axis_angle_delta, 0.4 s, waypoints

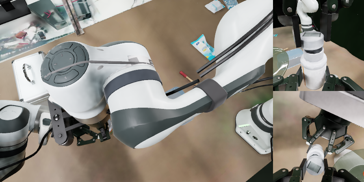R 276 107 332, 1 1 -100, 98 -18 1, 38. L 276 108 252, -53 -77 -36, -82 57 0, 45. Camera 115 84 880, 34 -21 -92, -50 -86 1

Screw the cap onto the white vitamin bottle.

right position: -0.1 0.6 -0.4; rotation: -0.91 0.25 0.33 0.1; gripper: 0.0
left position: 0.0 0.0 0.0; rotation: -0.36 0.65 -0.67 0.1; gripper: 0.6
